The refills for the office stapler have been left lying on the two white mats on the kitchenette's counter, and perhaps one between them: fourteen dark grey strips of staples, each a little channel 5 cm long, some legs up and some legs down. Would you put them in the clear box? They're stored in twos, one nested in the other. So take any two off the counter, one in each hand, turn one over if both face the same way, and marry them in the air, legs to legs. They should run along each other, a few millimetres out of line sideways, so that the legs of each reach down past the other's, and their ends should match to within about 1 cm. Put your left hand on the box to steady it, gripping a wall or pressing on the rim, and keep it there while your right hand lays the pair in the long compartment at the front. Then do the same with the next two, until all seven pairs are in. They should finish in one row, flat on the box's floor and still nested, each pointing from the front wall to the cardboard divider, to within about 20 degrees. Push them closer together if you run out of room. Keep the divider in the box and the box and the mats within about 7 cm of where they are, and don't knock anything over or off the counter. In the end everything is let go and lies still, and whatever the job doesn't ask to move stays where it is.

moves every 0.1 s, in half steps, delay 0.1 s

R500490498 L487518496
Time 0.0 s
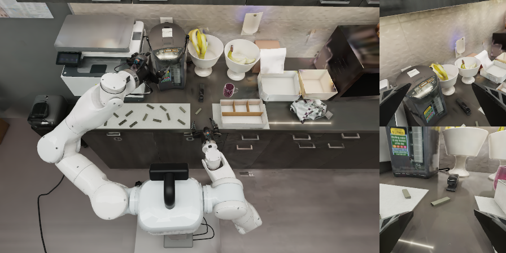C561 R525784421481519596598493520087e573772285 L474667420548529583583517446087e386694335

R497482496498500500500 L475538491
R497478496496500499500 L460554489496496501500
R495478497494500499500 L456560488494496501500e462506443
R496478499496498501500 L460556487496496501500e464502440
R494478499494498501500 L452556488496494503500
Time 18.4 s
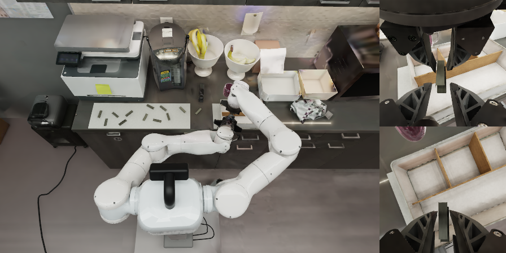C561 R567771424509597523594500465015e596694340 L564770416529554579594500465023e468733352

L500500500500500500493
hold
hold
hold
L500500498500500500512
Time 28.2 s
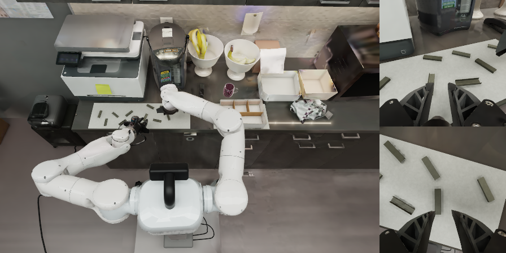C561 R478780426492596525595500531021e547699366 L443780417528553580594499467020e374717312

R491518511 L489512510
R493514509 L493510509
R495514507 L497508506
R495514507e488518502 L497508506
R495514507 L497506508
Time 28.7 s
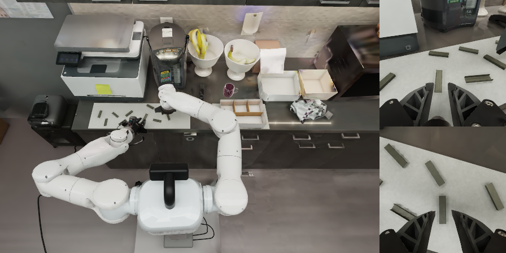C561 R476783429492596525595500531021e543701366 L439783418528553580595499468020e374718312

R495512505 L495506507
R497508505 L499502504
R500504502
L503496504
L503496504
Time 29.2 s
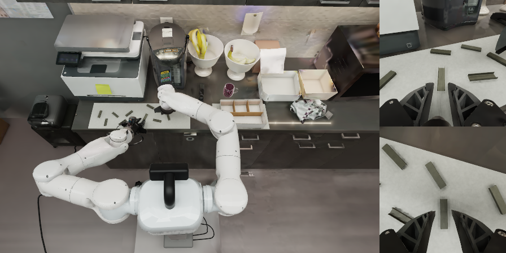C561 R475785430492596525595500531021e541704366 L438785419528553580595499468020e374718312

L503496504
L502496502
L502496502
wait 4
R497514510 L501512506498502500500
R495526521 L504526512
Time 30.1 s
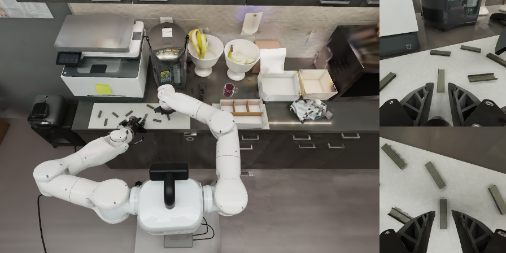C561 R475785430492596525595500531021e541704366 L439785419528552580594500467020e374718313

R496530517 L501530510
R500526512 L503530504
R501516506498500498494 L500520502
R500508502498500498494 L502512500
R500504502500500500490 L500506498498500500489
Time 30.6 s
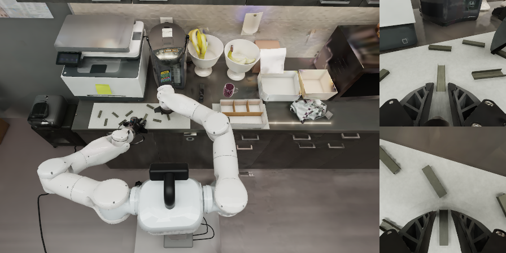C561 R474790433492597524595500532017e536708366 L440790422529553580594500466020e375720316

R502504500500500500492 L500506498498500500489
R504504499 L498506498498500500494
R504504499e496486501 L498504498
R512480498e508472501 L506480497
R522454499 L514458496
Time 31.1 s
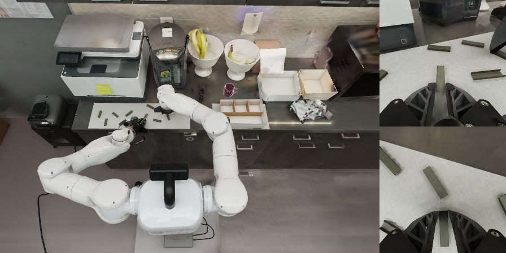C561 R474790433492597524595501532012e537706366 L440790421529554579594500466013e376720316

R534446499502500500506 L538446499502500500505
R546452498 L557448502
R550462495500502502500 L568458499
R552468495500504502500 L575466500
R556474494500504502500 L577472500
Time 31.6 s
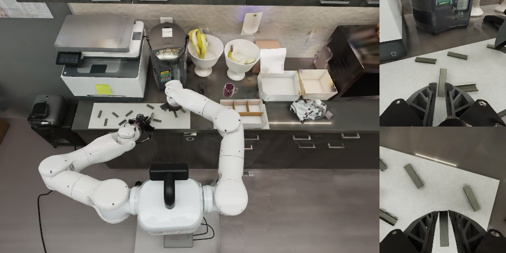C561 R486781432493597524595500530012e548699365 L450781420527554579595500467010e377720320

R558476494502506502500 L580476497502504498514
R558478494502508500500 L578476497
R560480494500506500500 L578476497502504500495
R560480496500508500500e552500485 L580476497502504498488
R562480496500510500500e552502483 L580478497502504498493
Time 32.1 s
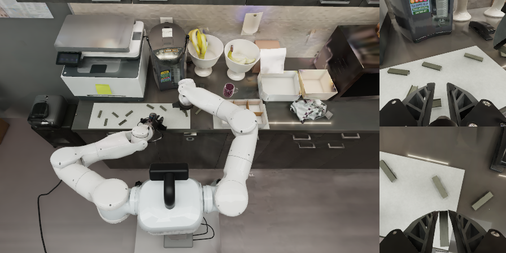C561 R503776431495597525597499523012e562695362 L467777420528554579594500466013e384723330

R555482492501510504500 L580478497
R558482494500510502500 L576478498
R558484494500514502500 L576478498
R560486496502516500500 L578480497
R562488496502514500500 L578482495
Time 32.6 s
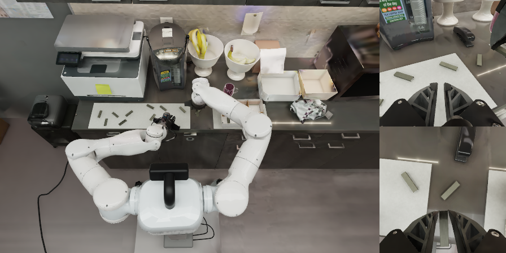C561 R519773430497597525599500512012e574695357 L485773419529554579594500466008e394727341

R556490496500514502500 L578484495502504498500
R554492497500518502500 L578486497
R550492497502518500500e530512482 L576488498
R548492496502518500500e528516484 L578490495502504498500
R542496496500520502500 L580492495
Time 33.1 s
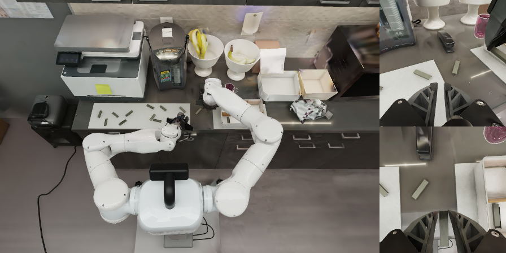C561 R535771429502597526600499496012e583695352 L503771418530554579593500464008e408730350

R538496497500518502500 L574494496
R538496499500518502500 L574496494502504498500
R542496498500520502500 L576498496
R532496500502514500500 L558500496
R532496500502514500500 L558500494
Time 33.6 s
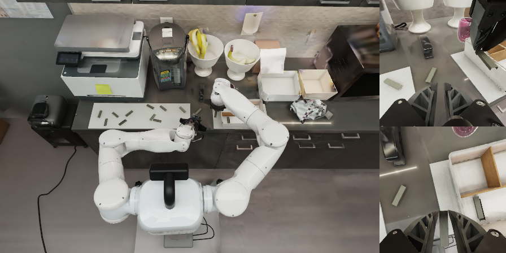C561 R546771428506597525598500479012e588696349 L521771417532553578593500462008e423732355

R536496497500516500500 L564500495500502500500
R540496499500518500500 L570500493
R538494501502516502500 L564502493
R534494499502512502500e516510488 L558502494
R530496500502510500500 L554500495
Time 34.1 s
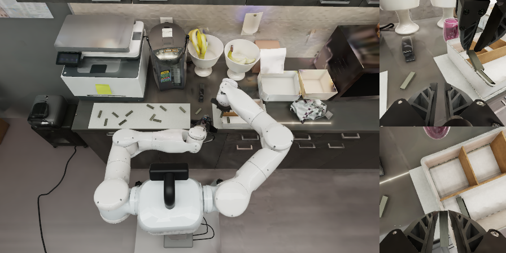C561 R556771427509597524594499465012e591697346 L535772416533553578592500461008e436733357

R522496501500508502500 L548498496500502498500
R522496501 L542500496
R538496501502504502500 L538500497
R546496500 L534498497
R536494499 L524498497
